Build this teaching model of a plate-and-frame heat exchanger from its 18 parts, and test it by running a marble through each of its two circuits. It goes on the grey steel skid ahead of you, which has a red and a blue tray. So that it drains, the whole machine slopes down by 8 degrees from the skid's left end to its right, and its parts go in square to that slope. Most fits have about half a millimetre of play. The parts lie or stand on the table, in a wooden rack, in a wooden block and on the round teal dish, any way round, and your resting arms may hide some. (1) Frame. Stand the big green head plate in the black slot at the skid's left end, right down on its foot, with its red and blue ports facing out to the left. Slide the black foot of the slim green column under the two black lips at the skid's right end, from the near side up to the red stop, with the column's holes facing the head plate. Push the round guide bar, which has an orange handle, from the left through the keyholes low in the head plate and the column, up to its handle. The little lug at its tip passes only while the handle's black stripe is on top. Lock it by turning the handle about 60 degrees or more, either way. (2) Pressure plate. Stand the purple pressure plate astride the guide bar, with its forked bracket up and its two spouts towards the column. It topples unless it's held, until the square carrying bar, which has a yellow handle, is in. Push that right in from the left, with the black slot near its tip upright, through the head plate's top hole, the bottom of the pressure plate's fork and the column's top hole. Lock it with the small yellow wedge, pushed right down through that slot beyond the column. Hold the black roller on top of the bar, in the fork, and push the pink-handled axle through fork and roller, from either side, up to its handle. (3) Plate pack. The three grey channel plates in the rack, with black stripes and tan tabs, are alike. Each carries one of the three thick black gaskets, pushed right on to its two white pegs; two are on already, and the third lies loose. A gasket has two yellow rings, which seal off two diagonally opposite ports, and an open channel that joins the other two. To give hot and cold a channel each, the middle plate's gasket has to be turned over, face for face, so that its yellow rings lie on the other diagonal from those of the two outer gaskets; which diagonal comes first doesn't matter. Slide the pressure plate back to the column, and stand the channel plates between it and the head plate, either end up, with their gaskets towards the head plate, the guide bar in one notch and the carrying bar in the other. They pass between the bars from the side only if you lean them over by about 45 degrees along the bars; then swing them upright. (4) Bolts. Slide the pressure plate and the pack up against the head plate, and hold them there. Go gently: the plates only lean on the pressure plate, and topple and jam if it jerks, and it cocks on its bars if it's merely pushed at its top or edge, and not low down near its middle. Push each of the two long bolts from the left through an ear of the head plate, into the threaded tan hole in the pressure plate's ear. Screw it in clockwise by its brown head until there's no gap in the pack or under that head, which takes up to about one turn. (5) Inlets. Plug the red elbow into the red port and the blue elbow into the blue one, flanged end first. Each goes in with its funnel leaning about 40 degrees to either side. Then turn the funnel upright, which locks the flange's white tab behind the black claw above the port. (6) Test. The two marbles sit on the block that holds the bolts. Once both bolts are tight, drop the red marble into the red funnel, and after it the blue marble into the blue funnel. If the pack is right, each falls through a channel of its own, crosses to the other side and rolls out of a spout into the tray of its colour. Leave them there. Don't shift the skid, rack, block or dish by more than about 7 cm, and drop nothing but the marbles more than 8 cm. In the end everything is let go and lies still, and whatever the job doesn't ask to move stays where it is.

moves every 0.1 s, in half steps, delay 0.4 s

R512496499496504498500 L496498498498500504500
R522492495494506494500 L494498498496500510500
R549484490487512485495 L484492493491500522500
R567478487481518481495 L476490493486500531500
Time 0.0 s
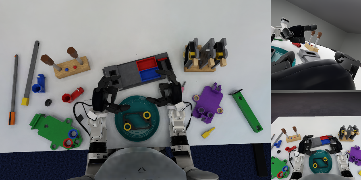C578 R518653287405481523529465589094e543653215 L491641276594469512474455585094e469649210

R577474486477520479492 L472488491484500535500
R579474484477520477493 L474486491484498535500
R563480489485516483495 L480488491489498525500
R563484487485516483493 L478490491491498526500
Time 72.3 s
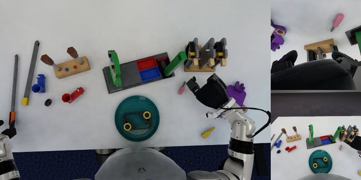C578 R565654287519577561407495536082e577635215 L382662250507578562400508502038e426617203

L496502498498498500500
L492506498498494500500
L488510495498494500500
L489514489496494500500
L490516490496494500500
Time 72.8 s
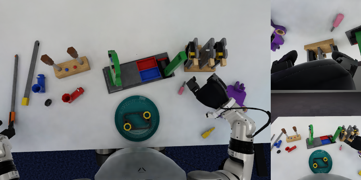C578 R565654287519577561407495536082e577635215 L382661250507578562400508501038e426617203

L498514494
L502510496
L504508498
L504508498
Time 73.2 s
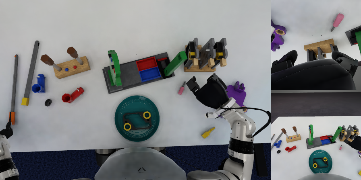C578 R565654287519577561407495536082e577635215 L379661249503579562400506497038e426617205

L504508498
L504508498
L502506498
hold
hold
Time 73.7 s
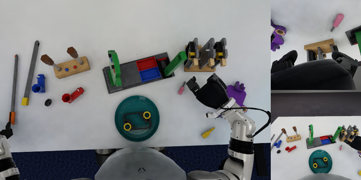C578 R565654287519577561407495536082e577635215 L379662249503579561400506496038e426618205

hold
hold
R488504499498502502500
R476506499494502504500
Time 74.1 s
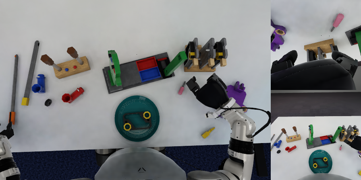C578 R565654287519577561407495536082e577635216 L379663248503579561400507496038e426618205

R450520502492498504500
R436530503490494504500
R444530503492494502500
R458532506494494500500
R464534508496496500500
R468534508496496502500
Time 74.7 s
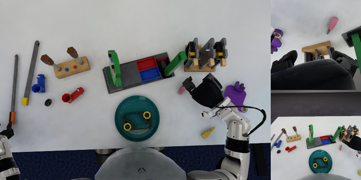C578 R560656288518579558407495536082e575637216 L379663248503579561400507496038e426618205

R472530507e496502510
R478524507498498502500e500498510
R482520505
R482514505498498506500
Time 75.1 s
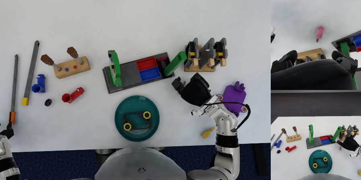C578 R552662289515582556406495533082e572640219 L379663248503579561400507496038e426618205

R484514503
R486514505
R486516505498498504500
R486514505e504494508
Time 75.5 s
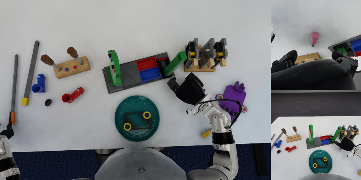C578 R549665290515582555406495533082e571640220 L379663248503579561400507496038e426618205

R490510502e506492506
R490506500
R492502500
R494500500
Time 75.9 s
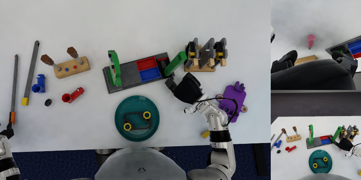C578 R547667291513583554406494533082e571640221 L379663248503579561400507496038e426618205

R494500500
R494500500
R496500500
R496498502
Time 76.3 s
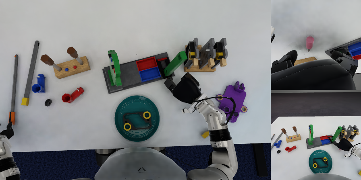C578 R547668291513584554406493533082e571640222 L379663248503579561400507496038e426618205

hold
hold
R500502502
R500502504
R498500510
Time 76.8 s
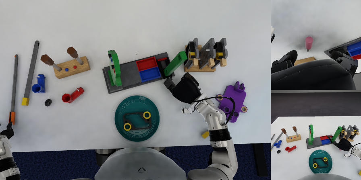C578 R546668291512583554406493532082e571640222 L379663248503579561400507496038e426618205

R495500512
R498502510
R498504510
R497502512e505490514
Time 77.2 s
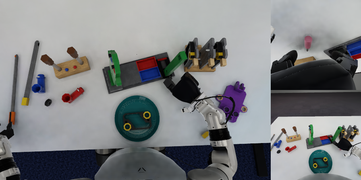C578 R546668292512583554406492532082e571640223 L379663248503579561400507496038e426618205

R497502512e505490514
R499502512
R499502514
R499500512
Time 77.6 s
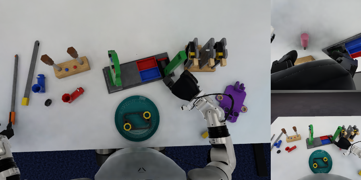C578 R545668294511583554406492532082e570640225 L379663248503579561400507496038e426618205

R497500514
R497500516
R497502514
R497502512
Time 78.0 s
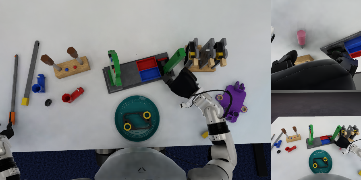C578 R545668296512584554406493532082e570639227 L379663248503579561400507496038e426618205

R497502514
R499500514e503490514
R499500514e503488514
R497500514
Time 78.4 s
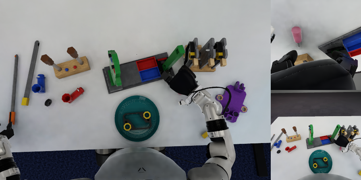C578 R544668299511584554406491532082e569638230 L379663248503579561400507496038e426618205

R497500512
R500500508
R500498508
R500496508
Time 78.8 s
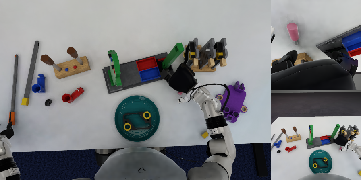C578 R543668301512584553405493532082e569637232 L379663248503579561400507496038e426618205

R500496506
R500500500
R500500500500500500500
hold
